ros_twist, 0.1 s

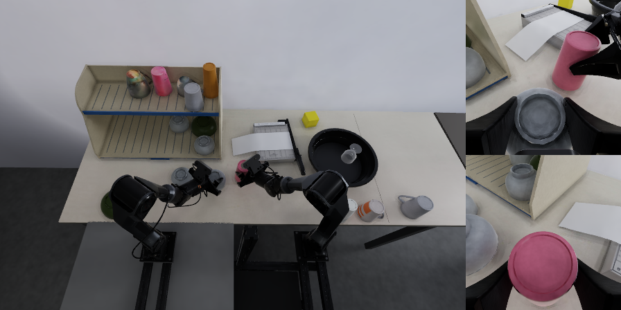R 309 -41 84, 61 50 -61, 64 -77 0, 65. L 270 88 98, 62 -55 -56, -67 -75 0, 56. Camera -181 33 1017, 52 -2 -86, -1 -100 2

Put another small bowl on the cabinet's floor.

right_twist: {linear: {x: 0.003, y: 0.000, z: 0.004}, angular: {x: 0.00, y: 0.00, z: 0.00}}
right_gripper: {position: 0.025}
left_twist: {linear: {x: 0.000, y: 0.000, z: 0.000}, angular: {x: 0.00, y: 0.00, z: 0.00}}
left_gripper: {position: 0.014}
